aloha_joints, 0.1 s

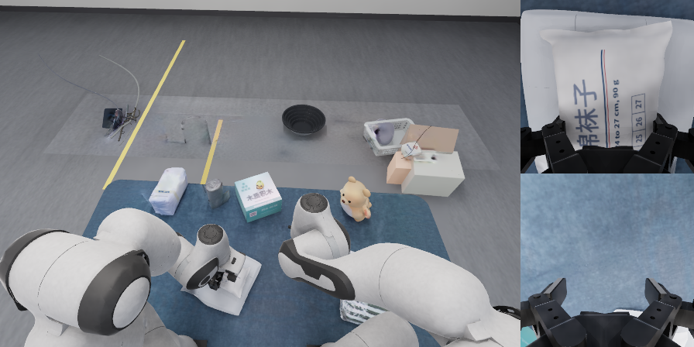R joints 31 -28 -13 -167 -9 140 89, 304 -135 161, 0 0 -100, -95 30 0, 85. L joints -45 -8 27 -175 18 167 27, 264 134 47, 0 0 -100, -95 31 0, 72. Camera -81 -17 1072, 63 3 -78, 5 -100 0
[-0.781, -0.147, 0.466, -3.058, 0.317, 2.919, 0.477, 0.84, 0.540, -0.485, -0.220, -2.921, -0.152, 2.436, 1.559, 1.00]

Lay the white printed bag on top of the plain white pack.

[-0.802, -0.114, 0.479, -3.056, 0.286, 2.951, 0.500, 0.38, 0.540, -0.486, -0.220, -2.921, -0.155, 2.435, 1.561, 1.00]
